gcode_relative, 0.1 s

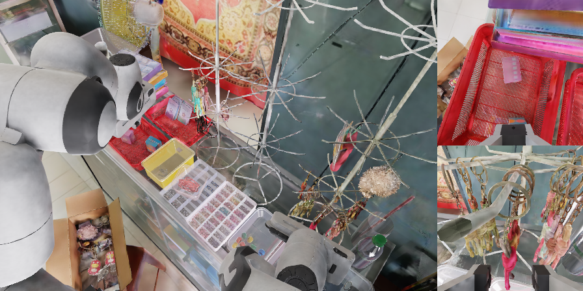R 525 19 168, 72 13 -68, 18 -98 -1, 35. L 466 675 137, -1 13 -99, 97 23 2, 0. Camera 147 -3 888, 46 42 -78, 68 -74 0

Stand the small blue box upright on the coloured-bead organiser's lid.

T1 G91 G1 X2.1 Y0.8 Z-2.9 A-0.1 B-0.4 C-0.5 S34.9
T2 G91 G1 X2.7 Y-5.3 Z-2.4 A-0.1 B0.3 C-0.2 S40.0
